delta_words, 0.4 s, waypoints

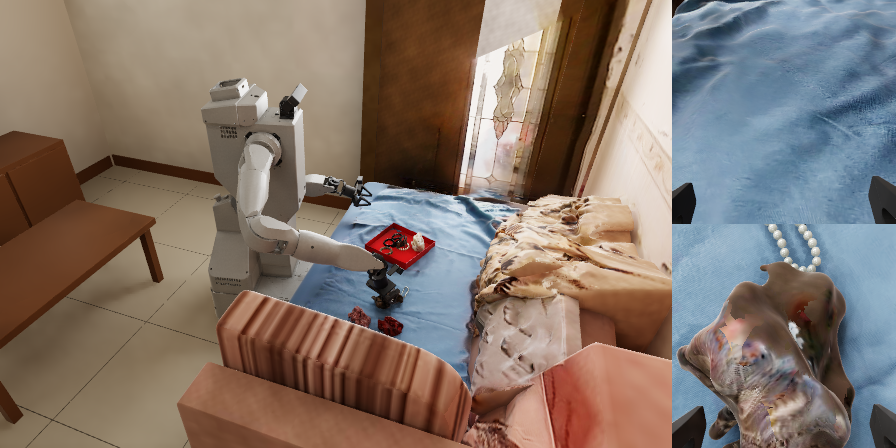R 199 1251 1317, 27 94 20, 60 0 -80, 86. L 178 1229 2026, 93 34 -13, -15 2 -99, 89. Base. Camera 1302, 0 56 83, 100 0 0

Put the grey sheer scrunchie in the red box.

R right 2 down 15 away 6 tipaway 0 close 15 L right 0 B500500500
